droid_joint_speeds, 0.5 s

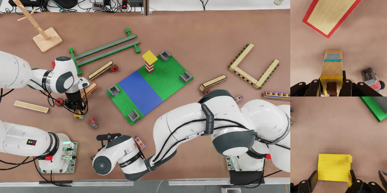R joints 77 50 22 -84 -42 127 114, -10 200 22, 25 3 -97, 11 -99 -1, 66. L joints -10 -1 -13 -163 -11 132 -9, 190 416 43, -50 3 -87, -7 -100 0, 32. Camera -87 15 1036, 35 1 -94, -1 -100 -1

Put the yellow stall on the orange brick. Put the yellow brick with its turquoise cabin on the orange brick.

[-0.02, -0.07, 0.03, -0.02, 0.03, -0.05, -0.03, 0.70, 0.00, -0.18, 0.00, 0.00, -0.01, -0.17, 0.01, 0.99]
